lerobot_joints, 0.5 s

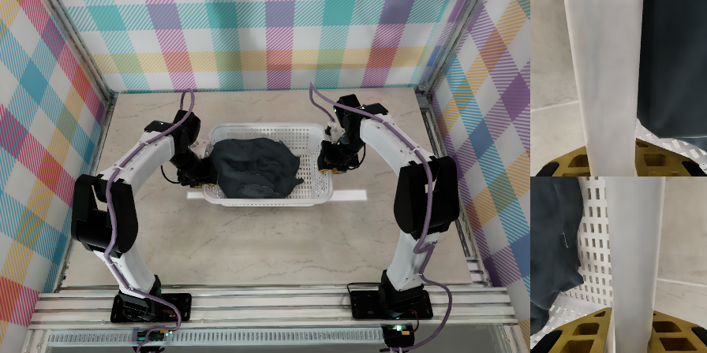R joints 15 107 86 -64 -19 15, 347 -162 117, 1 34 -94, 0 -94 -34, 12. L joints -16 100 77 -61 19 -15, 312 164 111, -1 -34 -94, -2 -94 34, 11. Camera -172 -2 965, 51 1 -86, -1 -100 -2
{"right_j1.pos": 15.0, "right_j2.pos": 106.7, "right_j3.pos": 86.3, "right_j4.pos": -63.7, "right_j5.pos": -18.8, "right_j6.pos": 15.4, "right_grip.pos": 13, "left_j1.pos": -15.5, "left_j2.pos": 100.2, "left_j3.pos": 76.7, "left_j4.pos": -61.0, "left_j5.pos": 19.1, "left_j6.pos": -15.5, "left_grip.pos": 12}

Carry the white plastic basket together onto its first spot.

{"right_j1.pos": 17.5, "right_j2.pos": 109.3, "right_j3.pos": 80.9, "right_j4.pos": -55.9, "right_j5.pos": -18.6, "right_j6.pos": 17.9, "right_grip.pos": 0, "left_j1.pos": -12.9, "left_j2.pos": 101.3, "left_j3.pos": 69.9, "left_j4.pos": -54.4, "left_j5.pos": 20.1, "left_j6.pos": -13.0, "left_grip.pos": 0}
